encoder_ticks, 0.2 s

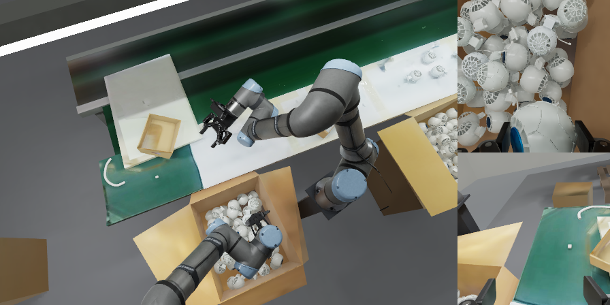R joints -66 -124 -116 0 149 -42, 494 -142 228, -13 89 -45, 97 2 -23, 88. L joints -165 -121 -109 -40 90 -70, 24 -113 90, 0 -1 -100, -9 -100 1, 67. Camera 81 22 1379, 26 -18 -95, -57 -82 0
1301,634,726,2048,3745,1569,88,176,674,811,1590,3071,1256,67

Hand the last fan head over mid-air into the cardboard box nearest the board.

1301,634,726,2048,3745,1569,87,142,523,829,1721,3070,1222,27
